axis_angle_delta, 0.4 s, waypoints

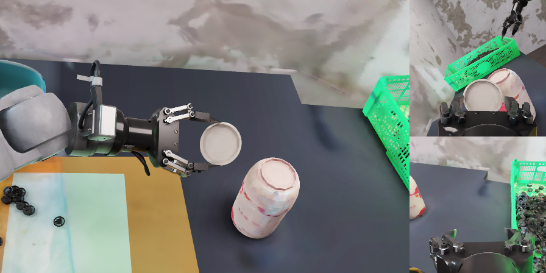R 289 -445 158, 74 32 -59, 36 -93 -4, 88. L 444 -3 191, 11 -96 -27, -87 4 -49, 70. Camera -12 204 780, 61 -24 -76, -13 -97 20

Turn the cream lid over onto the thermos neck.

left position: -2.0 -4.2 16.2; rotation: -0.92 -0.37 -0.08 30.7; gripper: 2.8
